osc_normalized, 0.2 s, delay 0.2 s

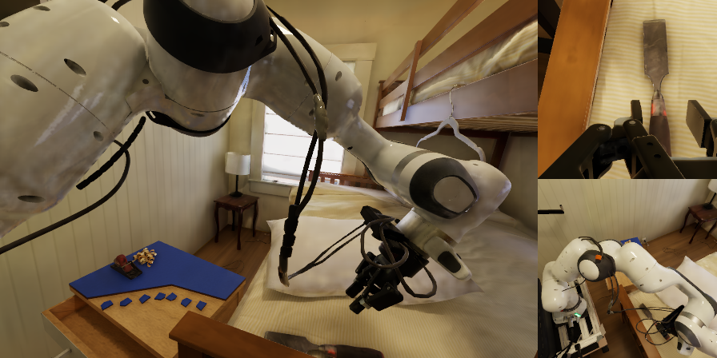R 452 -317 194, -17 51 -84, 97 23 -5, 42. Camera 15 -280 538, 90 37 -24, 39 -92 7

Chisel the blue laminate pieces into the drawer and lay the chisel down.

[0.001, -0.001, -0.002, -0.001, 0.004, -0.004, 0.03]
